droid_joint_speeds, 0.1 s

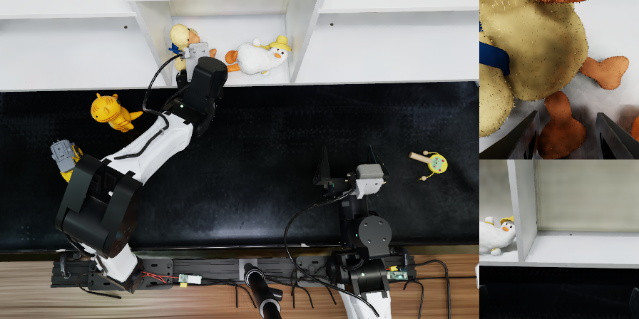R joints 6 5 0 6 5 0, 249 -238 191, 100 1 2, 1 -100 0, 92. L joints -28 109 70 -1 -27 -21, 483 79 112, 81 8 -58, 10 -100 0, 37. Camera 58 -2 880, 25 -2 -97, -2 -100 1

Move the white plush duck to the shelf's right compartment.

[0.25, 1.54, 0.43, 0.59, -0.11, -0.70, 0.00, 0.00, 0.01, 0.02, -0.02, -0.01, 0.00, 0.73]
